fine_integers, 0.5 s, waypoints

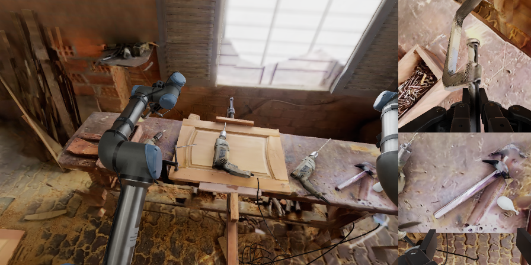R 536 -863 291, 5 -1 -100, -10 -99 0, 88. L 878 263 166, 17 52 -84, 63 -70 -32, 13. Camera -111 2 995, 70 -1 -71, 2 -100 3
53572,-86299,29073,31309,-1606,731,8759,87812,26344,16596,-24950,-8428,-4662,1254

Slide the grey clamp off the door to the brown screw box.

53572,-86296,29067,31308,-1600,707,8760,89575,29611,7695,-24549,-9097,-4320,12
